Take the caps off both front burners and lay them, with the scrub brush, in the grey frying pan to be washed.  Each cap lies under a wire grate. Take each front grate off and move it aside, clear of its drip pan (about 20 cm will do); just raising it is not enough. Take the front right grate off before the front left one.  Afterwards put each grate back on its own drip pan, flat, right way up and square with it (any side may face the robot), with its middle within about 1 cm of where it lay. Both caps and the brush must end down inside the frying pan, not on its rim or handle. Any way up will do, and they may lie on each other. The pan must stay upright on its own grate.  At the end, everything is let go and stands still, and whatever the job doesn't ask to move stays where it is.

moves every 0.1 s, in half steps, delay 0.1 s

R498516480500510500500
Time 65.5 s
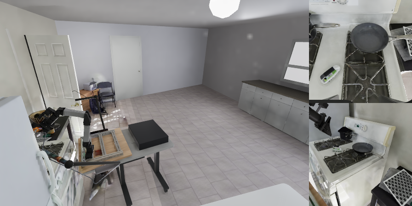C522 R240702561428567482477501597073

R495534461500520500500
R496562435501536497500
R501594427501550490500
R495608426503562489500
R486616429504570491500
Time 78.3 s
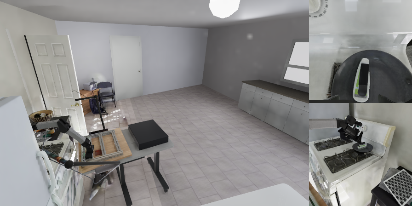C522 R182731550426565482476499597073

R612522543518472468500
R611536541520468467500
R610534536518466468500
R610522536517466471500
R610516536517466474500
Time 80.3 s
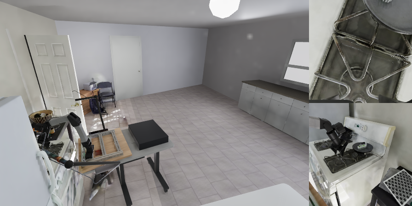C522 R228746566464591480445497584073

hold
R507504500501500497500
R516510500502500492500
R513520499503500489500
R509528499503500489500
R502538499503500486500
R502552499504500484500
R499560498503500482500
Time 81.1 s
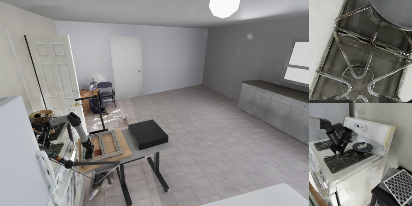C522 R230748566468593480445499584073

R497560499504500484500
R497552499503500486500
R497544499503500489500
R496536500502500492500
R493534500503500493500
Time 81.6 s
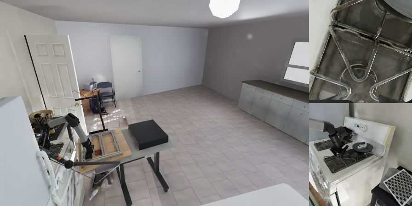C522 R230752566472594481445501584073

R490532499
R490530499502500496500
R490528499
R493526500
R497528499503500493500
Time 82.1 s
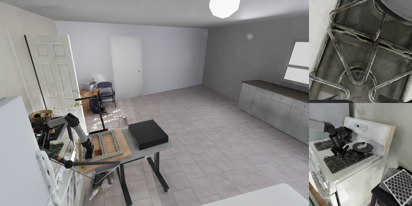C522 R229753566471594481445500584073

R497528499503500493500
R497528499503500493500
R498524501501500495500
R500516500
R500506500
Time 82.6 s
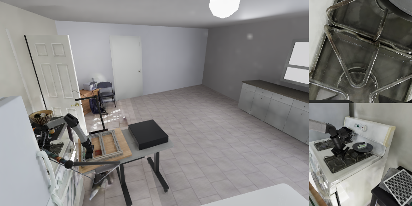C522 R228756566473595481445501584073

hold
hold
hold
R501502502502502499460
R501502502502502499460
R501502502500500500460
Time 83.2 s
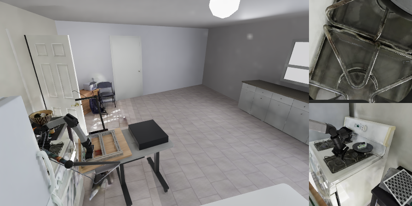C522 R228756566473594481445502584054

R501502502502500499460
R501502502502500499460
R501502502502500499460
R499486503500500504490
R499470503501500509490
R500452500499500514490
R501432497499500517490
R506408483499500517490
R511384468497502518490
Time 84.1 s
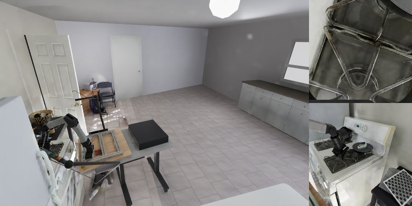C522 R228756566473595481445501584054

R515376432492502519490
R522382401487502517490
R519398372478502518490
R512406360472504519490
R517414361470508516490
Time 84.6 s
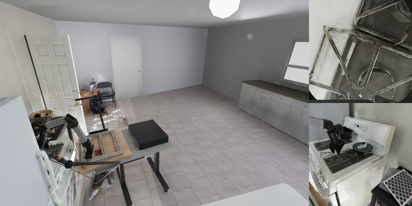C522 R235749550478596481443503582054

R519422360468508512490
R519424356466508509490
R516428353465508507490
R515438354465508504490
R518450359468508501490
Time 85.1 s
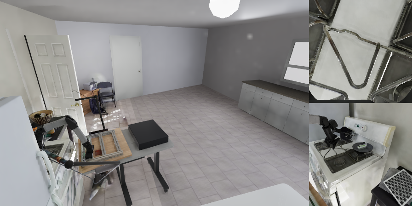C522 R240746526477593473444510582054

R511466393474508499490
R503476424478508499490
R493476453480506502490
R488474465481506504490
R492476472484504505490
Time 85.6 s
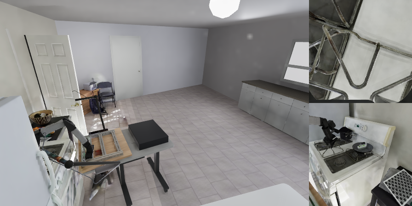C522 R242750515480593470446515583054

R497478476486502504490
R502480480488502503490
R506484483487502501490
R506482483488502500490
R508480486490502499490
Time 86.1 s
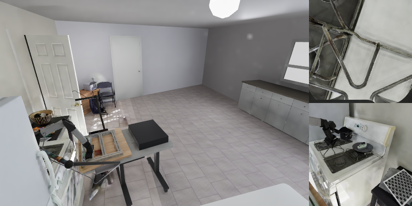C522 R241751513478592467446517583054

R507478489491500501490
R507478489491500501490
R507478489491500501490
R507478489491500501490
R507478489491502501490
R507478489491502501490
R507478491491500501490
R507480491494500501490
R505480492494500501490
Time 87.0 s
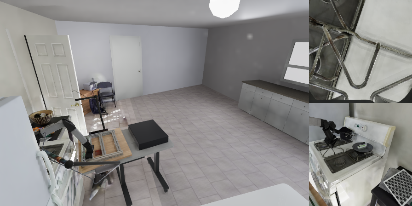C522 R241751512479592466447518583054

R503480493
R501482495
R500484496
R499486498
R497490499
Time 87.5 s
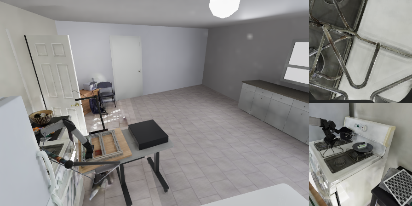C522 R242750511479591464448521583054

R498492501
R497496502
R497498502
R497498502
R497498502
R497498502501500502521
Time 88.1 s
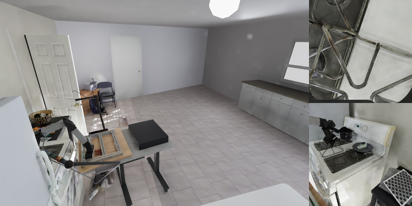C522 R242749511479591463447521582054

R497498502501500502521
R497498502501500502520
R497508502
R497526502505500497500
R498530504506500494500
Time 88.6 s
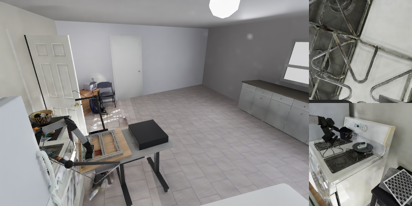C522 R242745511476589461447521582074

R498530504506500494500
R499530503506500494500
R500506507503500501500
R501478513497500507500
R498446532492512510500
R496422551486522511500
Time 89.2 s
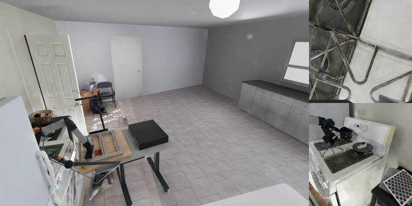C522 R241746511476589461447521582074

R490424576479550503491
R483440599474576492491
R482472602471592483495
R487496594469598476500
R491506590470600474493
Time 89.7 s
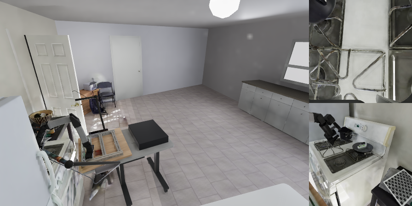C522 R237736528461584463485534593058

R490504588468602475500
R486502590468604477494
R485502591469604479500
R484510594469604479500
R482516595469604479500
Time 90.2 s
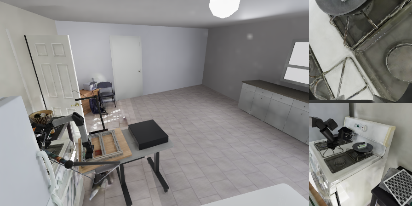C522 R233740545454585476547547575052

R484528598469604479500
R483534599470604481500
R488532584475590485500
R491526571478574487500
R498510543487548494500
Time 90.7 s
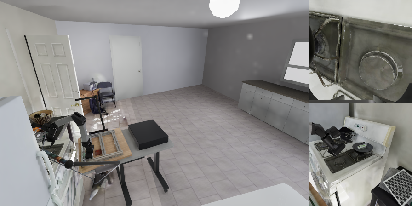C522 R229747560455588488583546532052

R502502527492530498500
R507500515496516500500
R508500514497512499500
R510500513499510498500
R510498513500508500500
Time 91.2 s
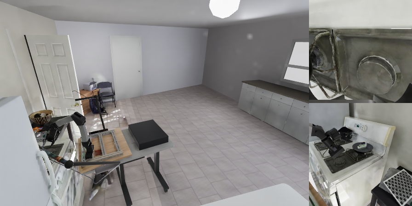C522 R228748563455589491587546517052

R509498511
R505496509
R502496503
hold
hold
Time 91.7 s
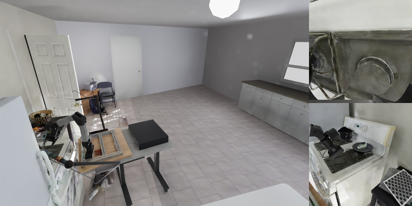C522 R229748564455589492587546515052

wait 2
R485506498499500503500
R469510495498498508500
R448520491497498511500
R441536487496498509500
R440552485497500507500
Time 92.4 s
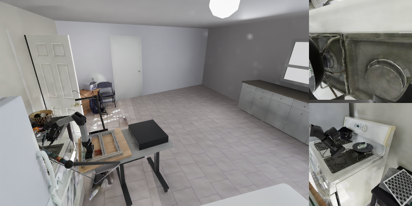C522 R221746564445583492582556515052

R441556484496500505500
R456554485497500502500
R467556485
R483552487499498494500
R489548486499496491500
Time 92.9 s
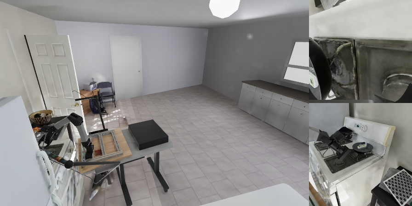C522 R211752564439579492578561512052

R496540486499496491500
R499538487499496491500
R507534489500496488500
R513532490502496487500
R520530490501496486500
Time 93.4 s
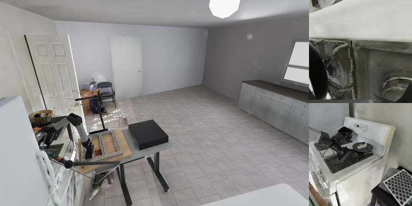C522 R212754564441580492580559512052

R521528492501496486500
R523524491501496486500
R524520493502496487500
R522516494502496487500
R523512496503496489500
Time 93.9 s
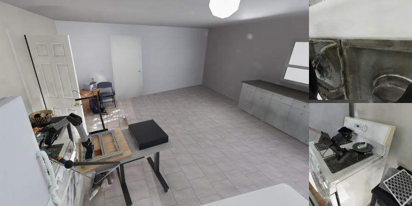C522 R215756564447584492583554512052

R525510495502496487500
R523510496503496489500
R516510495502496492500
R511510496501496495500
R503506493
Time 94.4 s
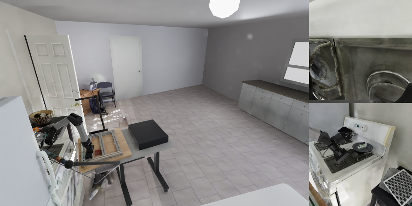C522 R218756564450586492585551512052

R500502493500496500500
R496488493500496504500
R496476493500496507500
R499464494499496510500
R501452495498496513500
R510452494498496513500
R520458495499496510500
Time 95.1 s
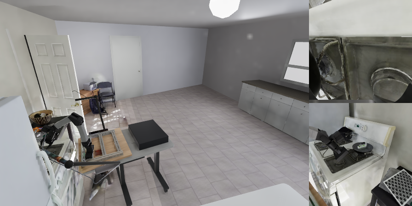C522 R218750564445583492582556512052

R537470496499494510500
R548478499499494510500
R566490505497494511500
R575494509497494514500
R582512509497494511500
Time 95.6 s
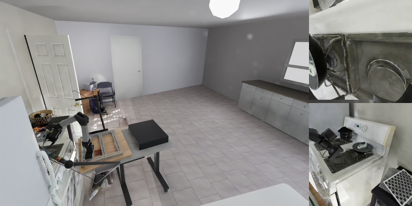C522 R229745566438578492577563511052

R582524504498492508500
R569536503498492504500
R557542501500492500500
R536532497499492498500
R525522495499492498500
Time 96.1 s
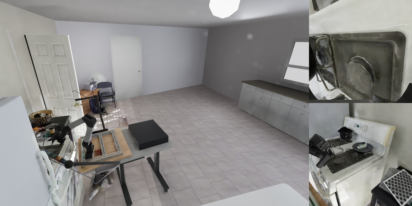C522 R244752568436576491575565510052

R510510494500492500500
R504504495501492502500
R501502495501492502500
R501502495500494500500
R501502495500494500500
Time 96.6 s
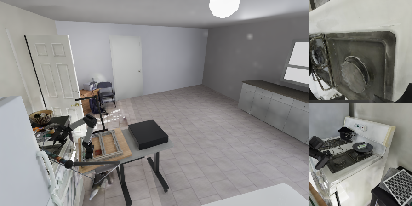C522 R245753568435576491575565511052

R501502495500494500500
R501502495
R500502496
hold
hold
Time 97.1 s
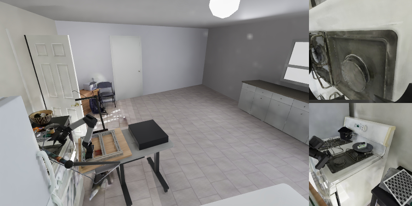C522 R245752567435576489574566513052

hold
hold
R497516499500500496500
R496530500501500490500
R495542499502500487500
R492546498502500487500
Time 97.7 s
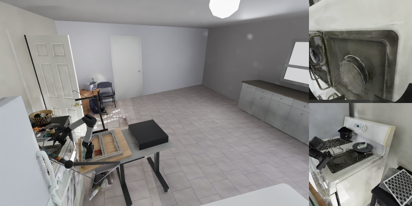C522 R245756567438578489577563513052

R487542498501500490500
R487542498501502490500
R485532498501502495500
R484522496502502499500
R488522496
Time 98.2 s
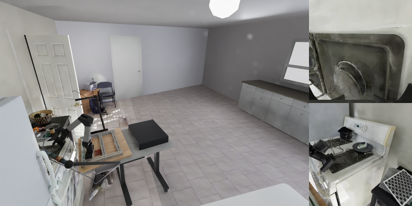C522 R240761567439579489578562513052

R490514495502502499500
R490510495
R492508495500502500500
R495508496
R497506495
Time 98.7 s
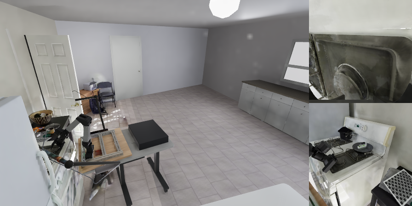C522 R238762567438578488576563513052

R501508497
R501508497
R501508497
R501506497
R501504497
hold
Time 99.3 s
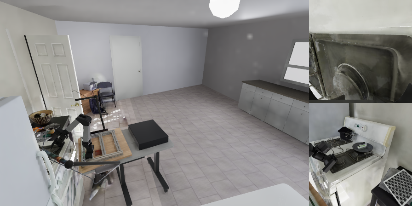C522 R238763566439578489577562513052

hold
hold
R500502500502500499460
R500500500502498499460
R500500500500498500463
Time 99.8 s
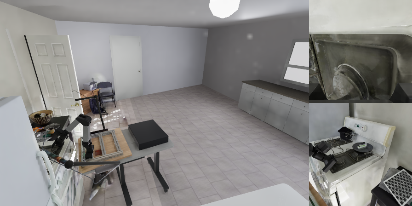C522 R238762566438578489577563512030

R505508501502498496478
R505508501502498496479
R505508501502498496479
R505508501
R500490500500498504490
R496470500500498512490
R493448500498498520490
R490430499497498525480
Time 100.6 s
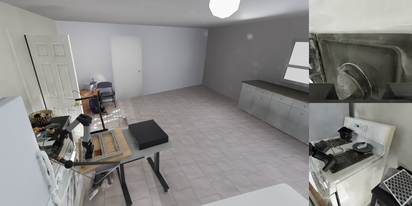C522 R237760566436576489575565512018

R491426501497500525485
R496430500496500524489
R498440501496500521492
R498446501497500518493
R500462500496498512495
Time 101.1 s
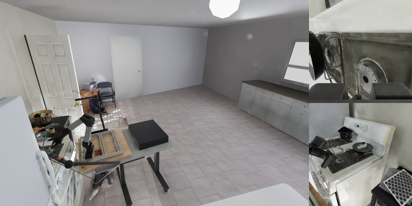C522 R236749566426566489565575511004

R500472500496498509500
R500472500496498509500
R499474498496498509500
R499472498496498509496
R499472498496498509496
R499474498496498509496
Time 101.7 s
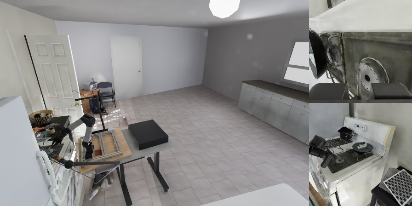C522 R236749566426566488565575511004

R498480501497500507496
R497490502
R498496504
hold
hold
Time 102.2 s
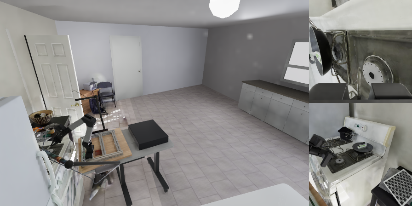C522 R236746566424563487562577510004

hold
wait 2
R498472501
R500444500
R493408500
R477372500500500512496
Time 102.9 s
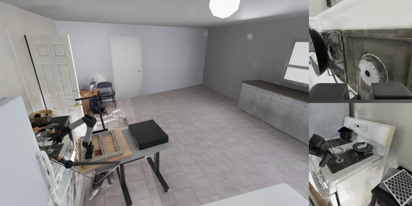C522 R238744566428568487567574510004

R444370501500504516496
R421388501502508515496
R398426501502514511496
R385462503502518503496
R378486499502516499496
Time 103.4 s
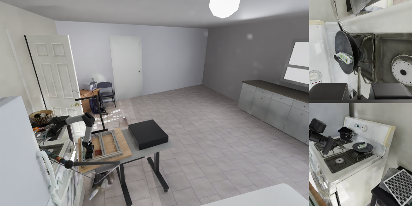C522 R223723567421560491560580506004

R371484498501516502496
R370486497503512501496
R370492494502508499496
R373502490502504496496
R378516487503502493496
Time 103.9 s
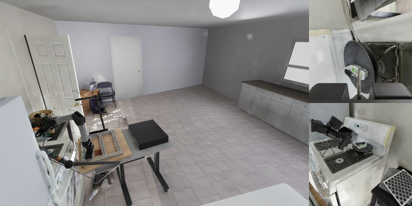C522 R197722567421561495561580502004

R386528485504502491496
R395536484505500492496
R415546483503500493496
R432554485503500493496
R449562484503500493496
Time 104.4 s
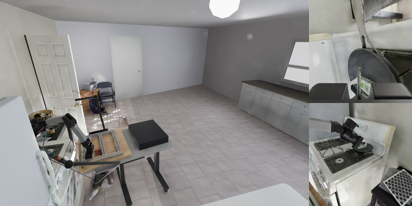C522 R178729567423564496564577502004

R456564485503500493496
R460560484504500495496
R459552483
R469534484
R478518483
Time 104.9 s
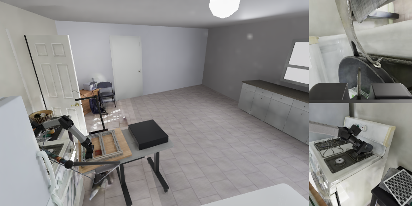C522 R172739567426567496567574502004

R484508484
R484506484
R485508483
R485508483
R489510486
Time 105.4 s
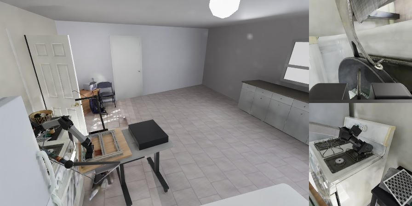C522 R171739566425566497566575502004

R495510491
R498508501
R499504503
hold
hold
